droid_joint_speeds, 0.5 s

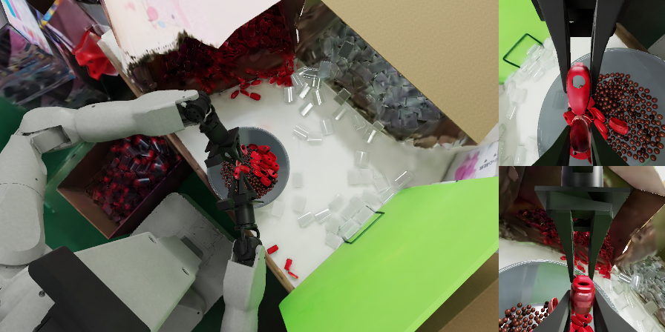R joints 15 -29 27 123 15 -3 19, 419 14 205, 63 77 -13, 70 -49 51, 19. L joints 20 45 -38 -109 -2 -12 68, 450 51 195, -11 -78 -62, -72 49 -49, 18. Camera 385 -68 1225, 7 8 -99, 68 -74 -1

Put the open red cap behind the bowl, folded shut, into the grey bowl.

[0.00, 0.00, 0.00, 0.00, 0.00, 0.00, 0.00, 0.91, 0.00, 0.00, 0.00, 0.00, 0.00, 0.00, 0.00, 0.85]
